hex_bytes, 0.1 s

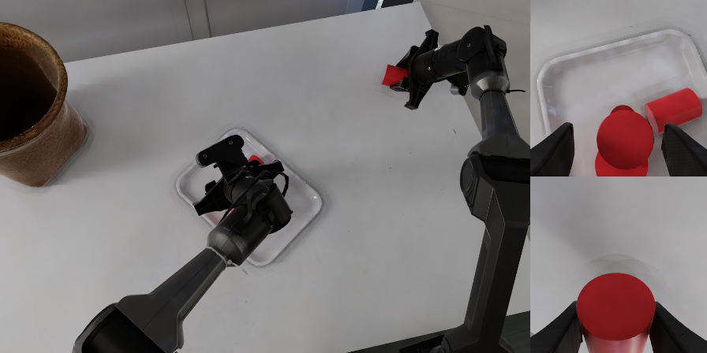R 293 851 559, -34 88 33, -30 23 -93, 44. L -64 798 302, -29 82 49, 87 2 49, 60. Camera 901, 0 93 36, 100 0 0

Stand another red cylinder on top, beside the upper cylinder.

73D7ED7968237CD795FFF81F7C57C97B67BF868642
